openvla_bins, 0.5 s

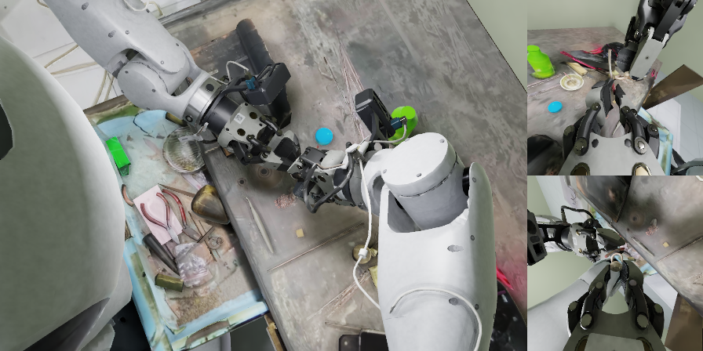R 50 -3 785, -54 -8 84, 61 65 45, 19. L 42 -18 826, 83 56 3, -44 68 -59, 2. Camera 941, 0 -30 -95

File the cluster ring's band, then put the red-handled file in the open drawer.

129 128 128 128 128 128 0 115 139 152 128 128 128 0
